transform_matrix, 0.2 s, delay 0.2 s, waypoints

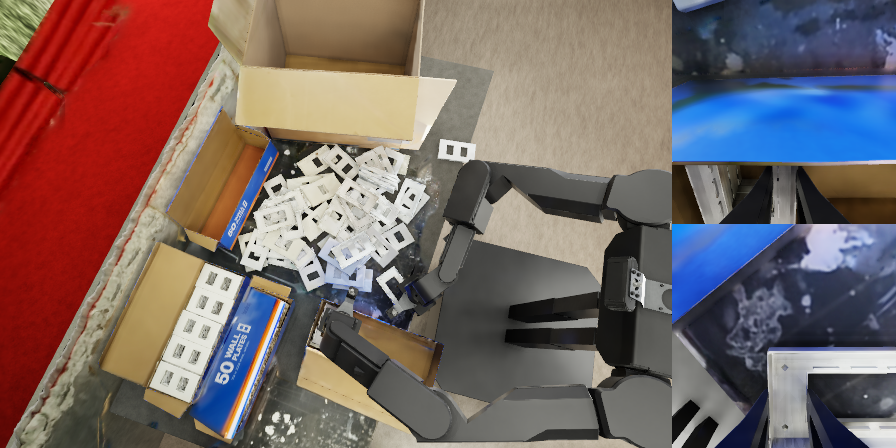R 385 60 16, 14 16 -98, 75 -66 0, 24. L 558 180 56, 0 0 -100, -99 12 0, 15. Camera 554 203 1263, 7 -25 -97, -97 -25 -1
right matrix: 0.643 0.753 0.139 0.385 0.735 -0.658 0.161 0.060 0.213 -0.002 -0.977 0.016; gripper: 0.024
left matrix: -0.124 -0.992 0.001 0.558 -0.992 0.124 0.002 0.180 -0.002 -0.001 -1.000 0.056; gripper: 0.015

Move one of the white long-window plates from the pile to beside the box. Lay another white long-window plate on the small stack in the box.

right matrix: 0.634 0.762 0.131 0.385 0.746 -0.647 0.157 0.060 0.205 -0.002 -0.979 0.014; gripper: 0.041
left matrix: -0.136 -0.991 0.004 0.558 -0.991 0.136 0.001 0.180 -0.002 -0.004 -1.000 0.056; gripper: 0.035
